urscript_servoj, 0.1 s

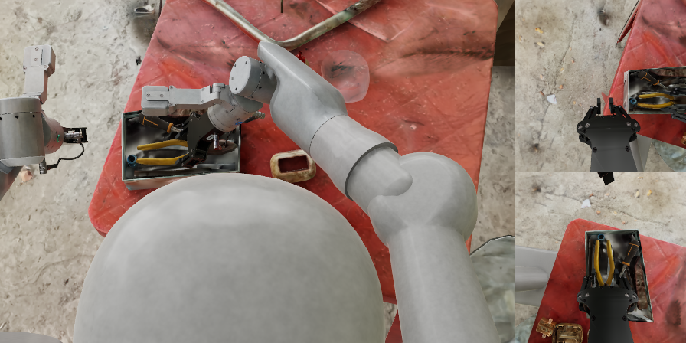R joints 76 -10 -110 -32 52 13 54, 472 174 69, -10 55 -83, 98 17 0, 44. L joints -18 57 20 -109 -124 51 76, 439 365 122, 41 10 -91, 24 -97 0, 19. Camera -18 -25 1108, 41 5 -91, 13 -99 0
servoj([1.3300, -0.1769, -1.9115, -0.5594, 0.9065, 0.2321, 0.9373]) # right
rq_move(94) # right
servoj([-0.3225, 1.0000, 0.3561, -1.8954, -2.1696, 0.8837, 1.3261]) # left
rq_move(186) # left

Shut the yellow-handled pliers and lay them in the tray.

servoj([1.3320, -0.1752, -1.9110, -0.5634, 0.9073, 0.2343, 0.9367]) # right
rq_move(46) # right
rq_move(187) # left
